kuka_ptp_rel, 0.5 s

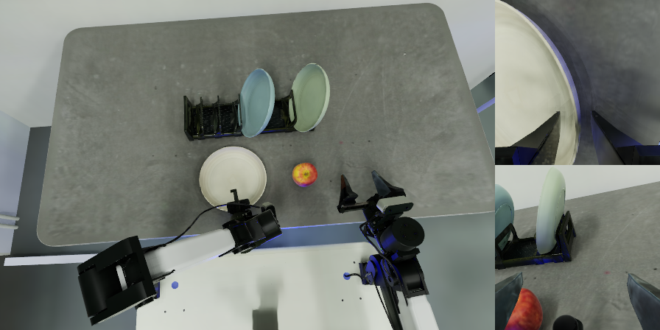R joints 7 1 1 -12 -4 14, 237 -265 132, 96 17 -24, 11 -96 -24, 88. L joints -69 100 51 -31 -31 16, 192 48 22, 51 5 -86, -85 -12 -51, 26. Camera 65 22 853, 30 -1 -96, -6 -100 -1

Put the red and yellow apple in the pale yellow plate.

R: PTP_REL {A1 1.75, A2 3.75, A3 1.21, A4 0.00, A5 -0.22, A6 -1.93}
L: PTP_REL {A1 -2.04, A2 -4.05, A3 2.11, A4 -7.40, A5 -0.61, A6 -2.34}
L: GRIP(28.2)
